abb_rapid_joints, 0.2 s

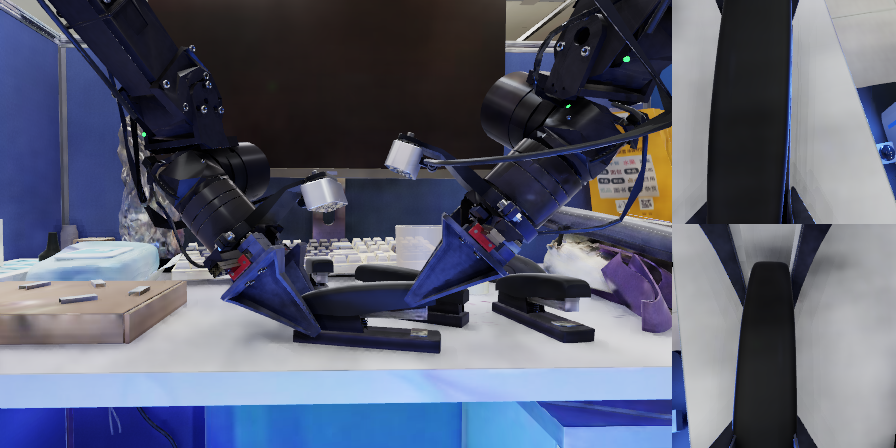R joints 19 103 58 -16 -37 -49, 336 -73 46, 14 69 -71, 98 -21 -1, 27. L joints -24 125 88 -40 41 72, 353 18 17, -16 -68 -72, -98 20 3, 31. Camera -32 -5 117, 100 1 -4, 1 -100 0
T_ROB_R: MoveAbsJ [18.8,103.0,58.3,-15.6,-36.9,-49.1], vmax, fine, tool0;
T_ROB_R: g_MoveTo 26.8;
T_ROB_L: MoveAbsJ [-24.3,125.1,87.5,-40.1,40.6,72.3], vmax, fine, tool0;
T_ROB_L: g_MoveTo 30.6;

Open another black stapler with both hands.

T_ROB_R: g_MoveTo 0.0;
T_ROB_L: g_MoveTo 14.6;
